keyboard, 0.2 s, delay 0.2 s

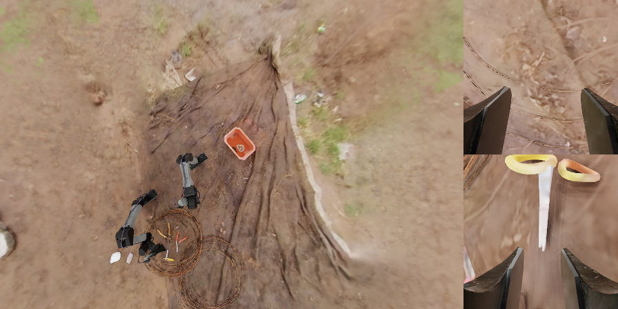R -666 1446 -663, 55 39 -74, -81 48 -35, 32. L -318 1202 -168, -31 82 -47, -55 25 80, 60. Camera 1497, 0 98 20, 100 0 0

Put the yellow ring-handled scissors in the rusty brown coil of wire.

R> d8 f5 s12 x1
